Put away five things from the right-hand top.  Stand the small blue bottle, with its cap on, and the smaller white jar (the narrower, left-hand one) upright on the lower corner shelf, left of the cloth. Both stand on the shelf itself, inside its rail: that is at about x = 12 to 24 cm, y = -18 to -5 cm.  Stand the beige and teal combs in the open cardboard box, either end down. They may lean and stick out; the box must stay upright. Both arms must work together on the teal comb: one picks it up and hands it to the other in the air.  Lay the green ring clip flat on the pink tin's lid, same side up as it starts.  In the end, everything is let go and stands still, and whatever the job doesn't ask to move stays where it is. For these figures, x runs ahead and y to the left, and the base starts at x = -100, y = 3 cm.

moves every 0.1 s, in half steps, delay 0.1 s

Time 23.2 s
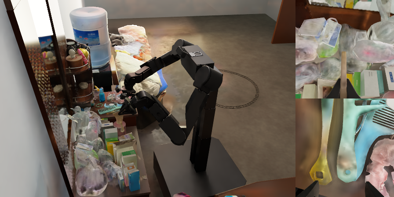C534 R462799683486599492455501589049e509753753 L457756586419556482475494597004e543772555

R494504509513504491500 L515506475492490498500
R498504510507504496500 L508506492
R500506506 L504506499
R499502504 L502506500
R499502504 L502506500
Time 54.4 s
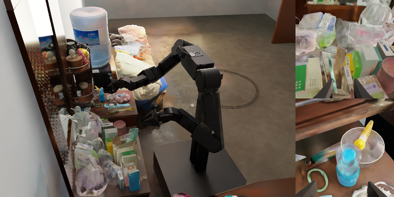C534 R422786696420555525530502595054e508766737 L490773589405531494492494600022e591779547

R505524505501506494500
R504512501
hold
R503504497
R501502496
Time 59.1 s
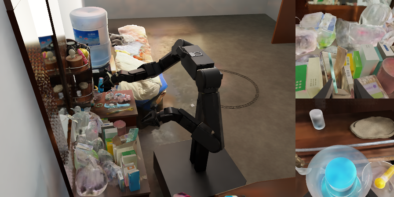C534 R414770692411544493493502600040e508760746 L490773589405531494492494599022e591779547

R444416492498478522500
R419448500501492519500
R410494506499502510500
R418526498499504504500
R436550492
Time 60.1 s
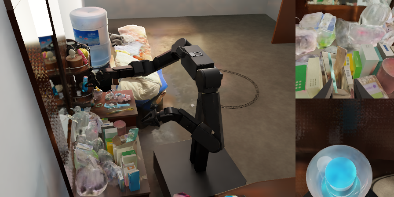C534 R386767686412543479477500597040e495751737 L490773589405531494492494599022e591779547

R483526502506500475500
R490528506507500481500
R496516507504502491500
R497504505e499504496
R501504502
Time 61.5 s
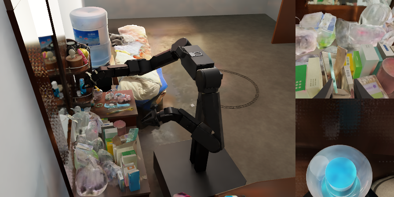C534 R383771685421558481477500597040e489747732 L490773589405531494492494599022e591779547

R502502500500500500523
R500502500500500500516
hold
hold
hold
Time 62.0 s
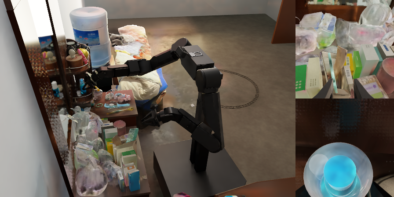C534 R383771686421558481477500597061e490747733 L490773589405531494492494599022e591779547

hold
R514490503499500504510
R529484509498500508510
R554480514497498514515
R565478521498498516510
R583480515498498514500
R593480507497496512500
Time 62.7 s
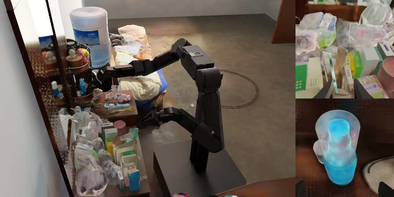C534 R393770689416552481478500598079e497752740 L490773589405531494492494599022e591779547

R612496498498492510495
R622510498498490508495
R599548492501488496490
R567576488503490486490e547528512
R521594491507494481490e516526485
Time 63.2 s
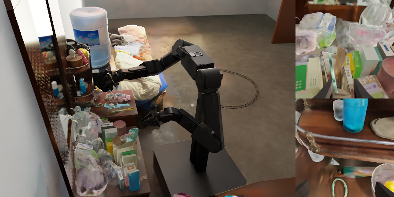C534 R418776690416550477473500596068e513759752 L490773589405531494492494599022e591779547

R498608493506496477490
R488612491504498474490
R490604491506500475490
R487562495504500484495
R491540494502500490500
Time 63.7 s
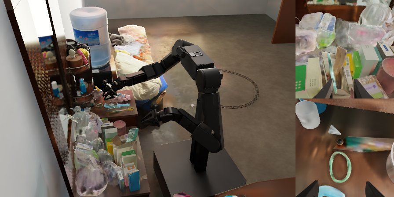C534 R418798689427564477470499595049e514763748 L490773589405531494492494600022e591779547

R497520497
R500508492
R499500489
R499500487
R499500489
R499500489
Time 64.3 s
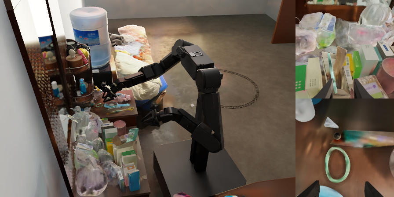C534 R417802690429567479470499595048e512763746 L490773589405531494492494600022e591779547

R500500492
hold
hold
hold
hold
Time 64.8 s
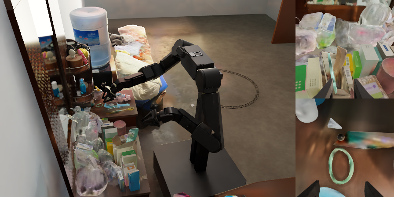C534 R417802688429567478470499595048e512763745 L490773589405531494492494600022e591779547

hold
R489506495
R480514491500498500500
R470522488500498498500
R466528489
R470528495501500496500
R478526499
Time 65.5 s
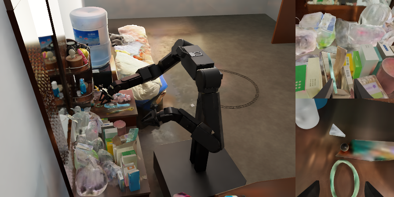C534 R411806685430567476468500595048e508763741 L490773589405531494492494600022e591779547

R484524504
R489522503
R496514501
R498506501
hold
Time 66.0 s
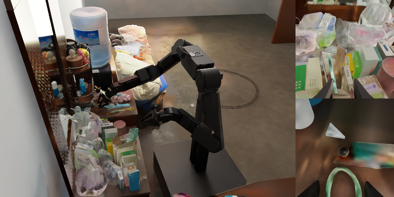C534 R408810685431568477468500595048e505763738 L490773589405531494492494600022e591779547

hold
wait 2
R500500502500500500495
R500500502500500500495
R500500502500500500492
R500500502500500500492
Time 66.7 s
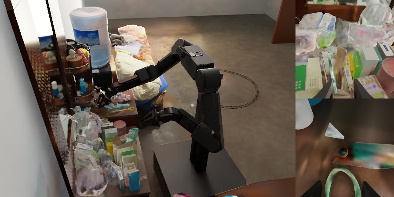C534 R408810685431568477468500595042e505763738 L490773589405531494492494600022e591779547

R500500502500500500492
R501500502500500500492
R500500502500500500495
R500500502500500500495
R506482501500500500506
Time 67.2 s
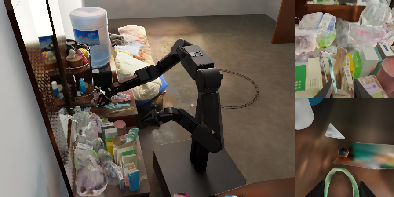C534 R408810685431568476468500595037e505763738 L490773589405531494492494600022e591779547

R510466502
R538454470
R562444452
R584456422499496504500
R588462405497494503500
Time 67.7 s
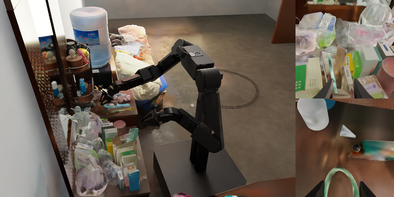C534 R415803680431569479471499596037e507765738 L490773589405531494492494600022e591779547

R587476384496492501500
R587488365496490501500
R587502365496490501500e518552426
R586506371494490499500e522552421
R587512375495494497500
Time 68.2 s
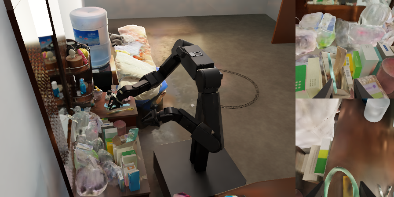C534 R435800653430568478468499595037e511774725 L490773589405531494492494600022e591779547

R582508378496494499500
R570518394497494497500
R560532416
R535540459
R517548488
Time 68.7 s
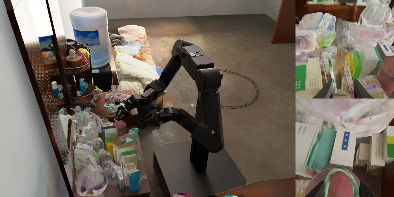C534 R448802631430567475466500594037e514781710 L490773589405531494492494600022e591779547

R507542504
R505540505
R507528506
R507516504
R506506501
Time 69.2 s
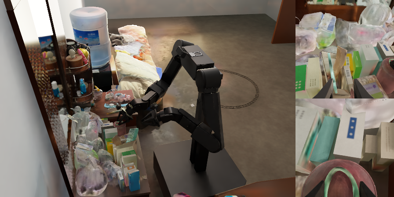C534 R449809631431568475466499594037e516783709 L490773589405531494492494600022e591779547

R506504501
R506504501
R504504501
hold
hold
hold
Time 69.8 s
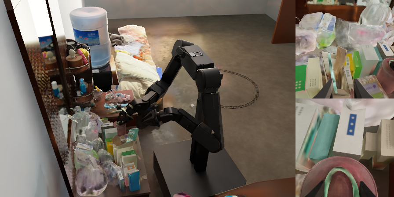C534 R449810631431568476466499594037e517783709 L490773589405531494492494600022e591779547

hold
R500500498500500500516
R500500498500500500516
R500498498500500500511
hold
hold
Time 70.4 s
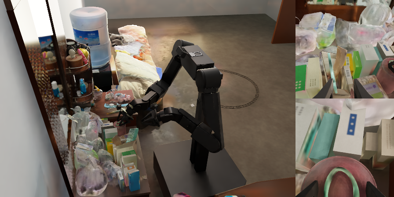C534 R449810631431568476466500594051e517783709 L490773589405531494492494600022e591779547

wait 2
R502484500500498502506
R506470501500498502506
R516446508500500502507
R526430511
R533426515
R532430520
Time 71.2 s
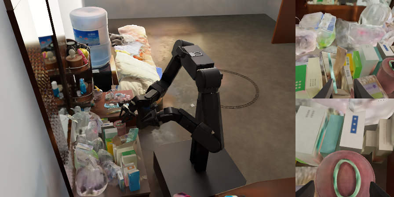C534 R455801631433570476467501594059e516783709 L490773589405531494492494600022e591779547

R523446514
R515462508
R504482507
R498490510
R495494511
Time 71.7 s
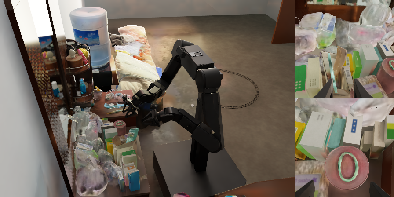C534 R460793633433569474466502594059e516782712 L490773589405531494492494600022e591779547

R496496509
R494496509
R494496509
R494496507
R497496503
hold
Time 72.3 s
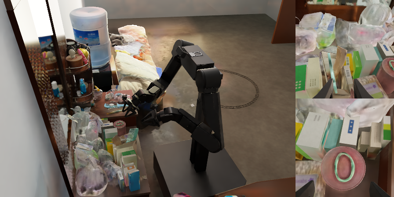C534 R459793634432569475466500594059e515782713 L490773589405531494492494600022e591779547

hold
hold
hold
hold
hold
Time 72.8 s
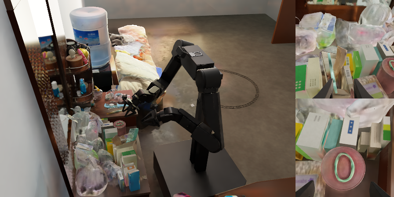C534 R459792634432569475466500594059e515781713 L490773589405531494492494600022e591779547

hold
hold
hold
hold
hold
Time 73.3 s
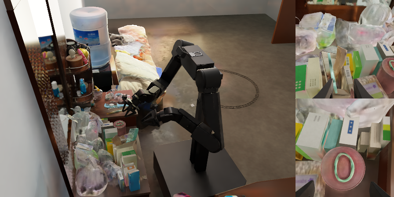C534 R459792634432569475466500594059e515781713 L490773589405531494492494600022e591779547

hold
hold
hold
hold
hold
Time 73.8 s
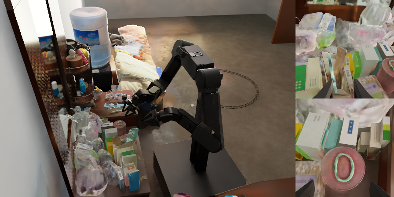C534 R459792634432569475466500594059e515781713 L490773589405531494492494600022e591779547

done
